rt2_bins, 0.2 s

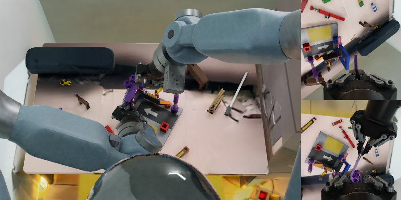R 490 -20 298, 19 34 -92, 9 93 36, 23. L 459 19 255, 75 2 -67, 43 75 50, 7. Camera 5 8 1215, 43 -5 -90, -11 -99 0

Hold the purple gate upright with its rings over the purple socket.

0 128 132 126 129 134 111 201 127 128 128 117 135 139 255
